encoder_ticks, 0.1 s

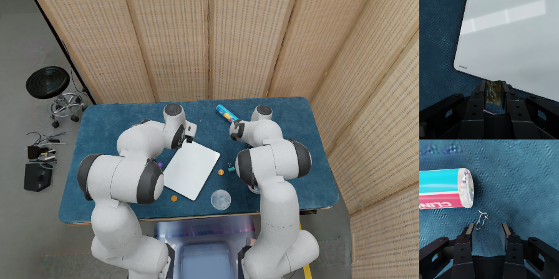R joints 21 32 -19 -118 21 147 -9, 583 -231 27, -1 2 -100, -75 -66 -1, 34. L joints -12 11 1 -133 3 149 41, 532 150 123, 9 1 -100, -98 17 -8, 18. Camera -94 -7 1252, 50 1 -87, 3 -100 1
2286,2411,1837,700,2283,3722,1942,34,1911,2175,2062,533,2080,3743,2520,18

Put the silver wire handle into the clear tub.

2290,2443,1831,729,2273,3722,1955,34,1972,2207,2095,596,2040,3687,2578,0
